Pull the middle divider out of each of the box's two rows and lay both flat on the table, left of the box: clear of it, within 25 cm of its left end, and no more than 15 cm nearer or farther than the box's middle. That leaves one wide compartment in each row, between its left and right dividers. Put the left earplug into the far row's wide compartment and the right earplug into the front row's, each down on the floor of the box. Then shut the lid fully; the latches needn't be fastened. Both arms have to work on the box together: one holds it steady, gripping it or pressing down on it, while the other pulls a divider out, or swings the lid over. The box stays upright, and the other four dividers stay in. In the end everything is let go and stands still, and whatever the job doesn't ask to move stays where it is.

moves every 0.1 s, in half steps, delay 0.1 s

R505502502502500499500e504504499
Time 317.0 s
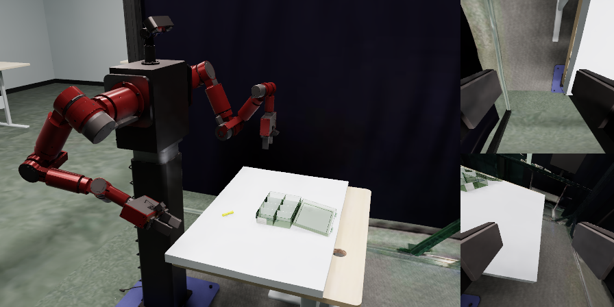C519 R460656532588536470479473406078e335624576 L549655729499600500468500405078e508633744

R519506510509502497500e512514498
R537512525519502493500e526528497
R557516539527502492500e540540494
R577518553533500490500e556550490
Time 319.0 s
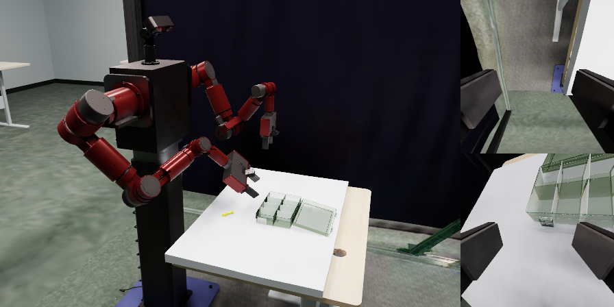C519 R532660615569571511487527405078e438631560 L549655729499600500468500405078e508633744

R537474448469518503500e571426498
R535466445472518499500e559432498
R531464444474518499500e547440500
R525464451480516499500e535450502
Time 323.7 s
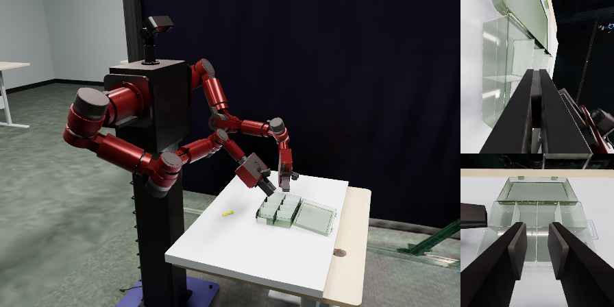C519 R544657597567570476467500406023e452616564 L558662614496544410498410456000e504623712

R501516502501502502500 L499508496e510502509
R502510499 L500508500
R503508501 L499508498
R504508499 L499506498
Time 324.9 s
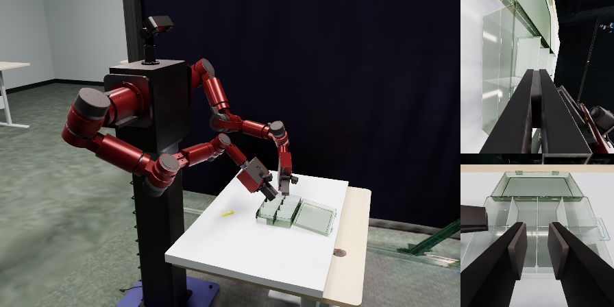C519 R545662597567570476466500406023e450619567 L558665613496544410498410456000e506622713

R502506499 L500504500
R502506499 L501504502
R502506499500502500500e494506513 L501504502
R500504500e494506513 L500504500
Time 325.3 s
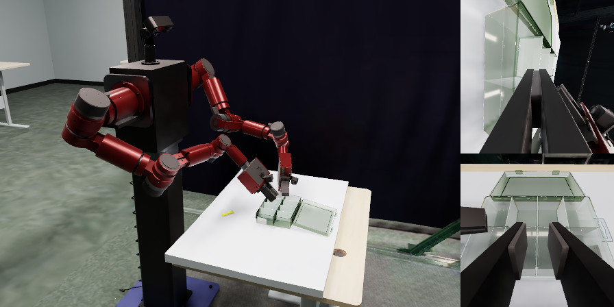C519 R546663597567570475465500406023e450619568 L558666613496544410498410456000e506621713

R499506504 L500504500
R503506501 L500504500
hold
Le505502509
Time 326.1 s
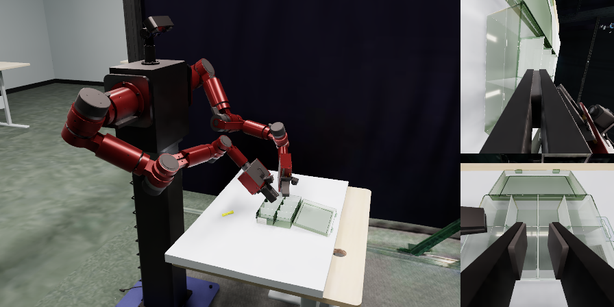C519 R546663597567570475465500406023e449620570 L558667613496543410498410457000e507621714

hold
R500510500
R500518500500502500500
R499522498
R500522500
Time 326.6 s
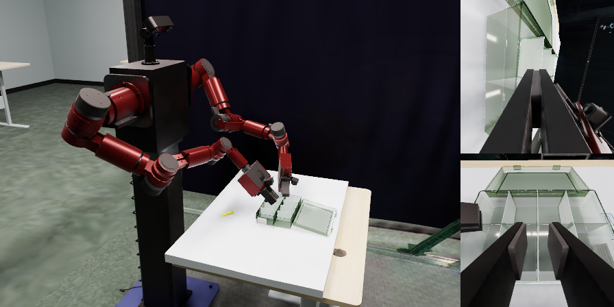C519 R546667597566570475464500407023e448621570 L558667613496543410498410457000e507621714

R500522500
R498522501
R498512501500500500477
R500504500501500502477
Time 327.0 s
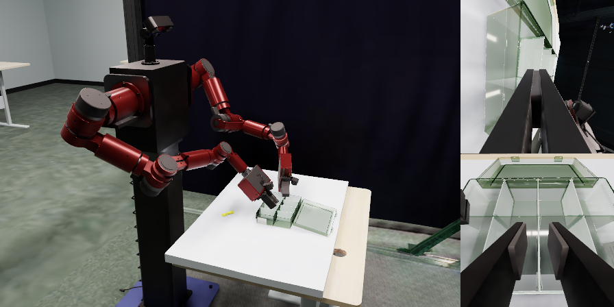C519 R546671597566571475464500407007e448621571 L558667613496543410498410457000e507621714

R502500499500500500493
hold
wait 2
R500490500
R500480500
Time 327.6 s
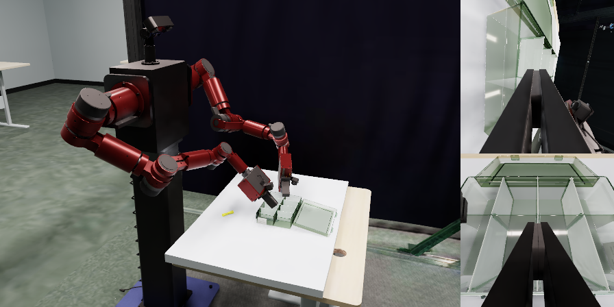C519 R546670597566571474464500407000e448621571 L558666613496543410498410457000e507621714

R500466500
R500454500
R503448501
R503448501
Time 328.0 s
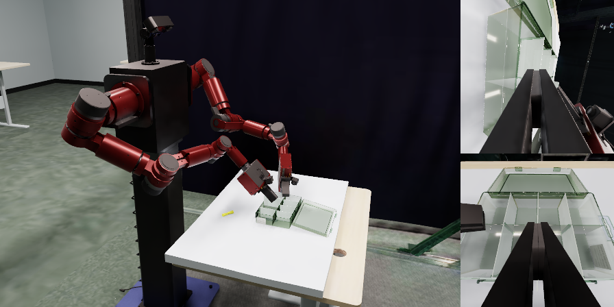C519 R546662597566571474464500407000e449620569 L558666613496543410498410457000e507621714

R482440519513498495500
R460432538526496490500
R474462522518498496500
R493492505
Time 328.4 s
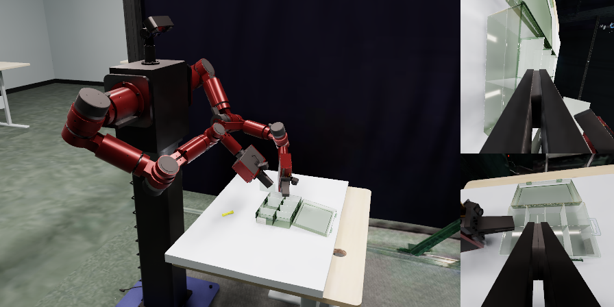C519 R541650602569571484466512407000e449620566 L558666613496543410498410457000e507621714

hold
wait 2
R503502508501498497500e500500500
R508510533505498496500e503496508
R512520562510498492500e507490519
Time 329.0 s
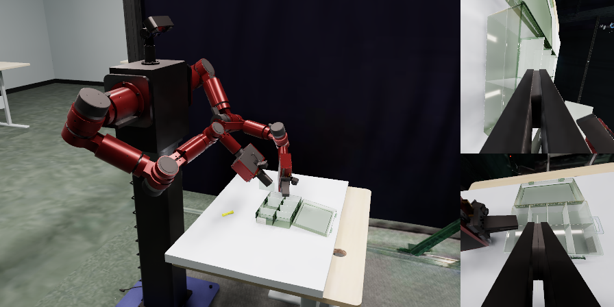C519 R541652605570570486467514407000e449620567 L558666613496543410498410457000e507621714

R514528586516496490500e507486525
R513536600519494489500e507484531
R511540607522494490500e507482538
R508544604523496492500e507480542
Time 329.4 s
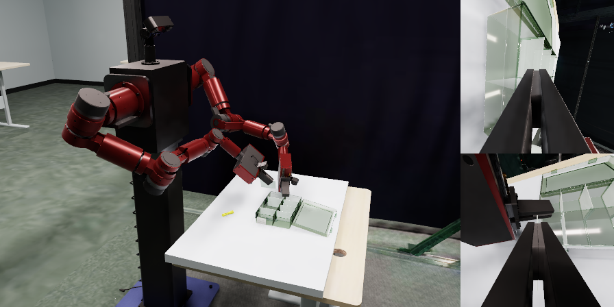C519 R544659626575566499472531409000e450617573 L558666613496543410498410457000e507621714

R505540596523496492500e506480540
R505536583523496494500e503482537
R504530571522496496500e502484533
R503522556518496498500e499488528
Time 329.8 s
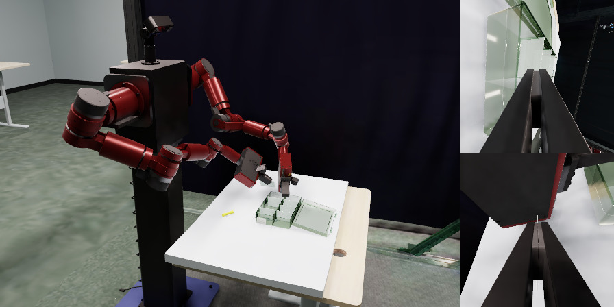C519 R545667645578561513475549416000e451614580 L558666613496543410498410457000e507621714

R504514539514498497500e499490522
R503506520508498497500e500494513
R502502506e499498504
R500500500
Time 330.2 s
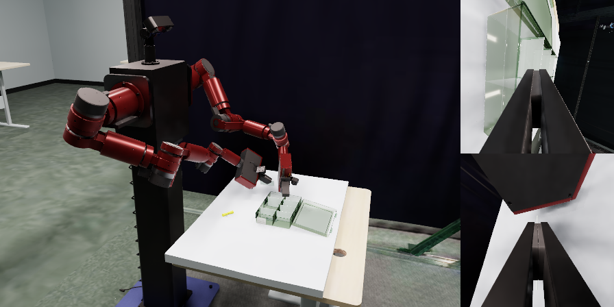C519 R546669650579559518478554419000e451612584 L558666613496543410498410457000e507621714

hold
hold
hold
R500510500
R500520500
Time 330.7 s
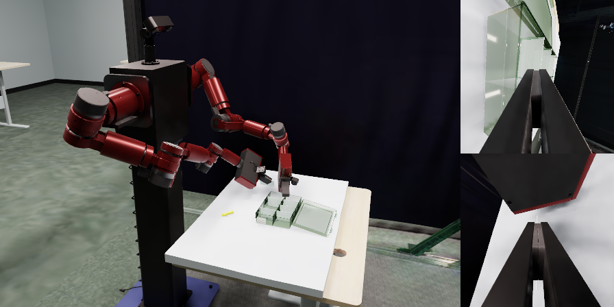C519 R546670650579559518478554419000e451612584 L558666613496543410498410457000e507621714

R498514501500502500518
R498504501500502500518
R499500503501500502508
hold
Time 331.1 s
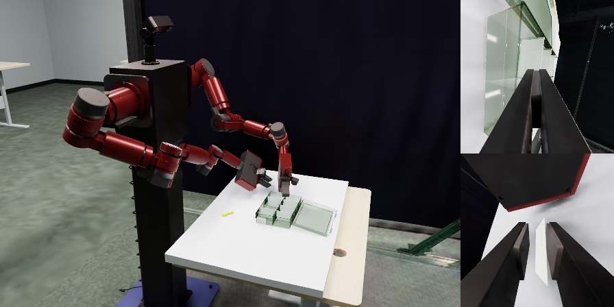C519 R546672650578559518477554419018e450613585 L558666613496543410498410457000e507621714

hold
hold
R490474474
R481448447
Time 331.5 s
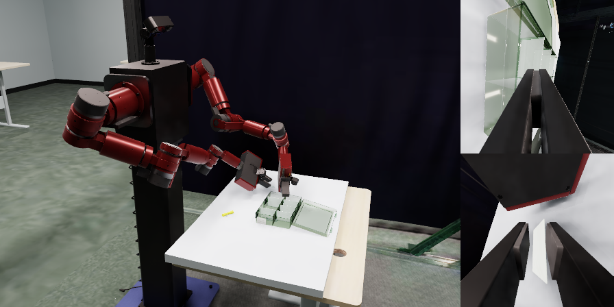C519 R544669649578560518477554419018e451613581 L558666613496543410498410457000e507621714

R479442429489502500506e513506419
R476446428477504500506e503506450
R468450435475506503500
R468446435474506503500
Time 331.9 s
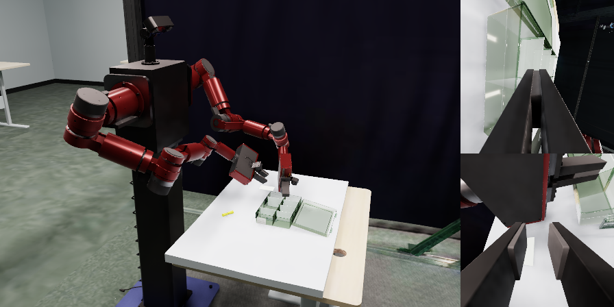C519 R539658634579562506474542413023e454613568 L558666613496543410498410457000e507621714

R471444436474506503500
R471442436475506501500e494512483
R471442436475504501500e487522488
R464454436476506504500
